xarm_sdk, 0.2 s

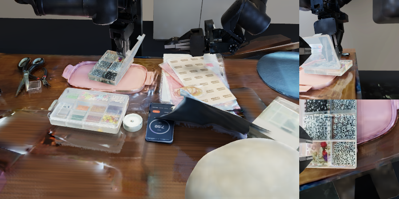R 194 24 69, -9 1 -100, -93 36 9, 21. L 218 183 114, -9 -99 -14, 1 14 -99, 0. Camera 1117 117 613, -77 0 -64, 0 100 0
right.set_servo_cartesian([194.4, 24.3, 68.7, 174.9, -1.1, -111.3])
right.set_gripper_position(170)
left.set_servo_cartesian([218.5, 182.6, 114.3, -97.9, 0.1, 174.8])
left.set_gripper_position(0)

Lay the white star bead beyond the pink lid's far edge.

right.set_servo_cartesian([194.4, 24.3, 68.6, 174.9, -1.1, -111.2])
right.set_gripper_position(161)
left.set_servo_cartesian([218.5, 182.6, 114.3, -97.9, 0.2, 174.8])
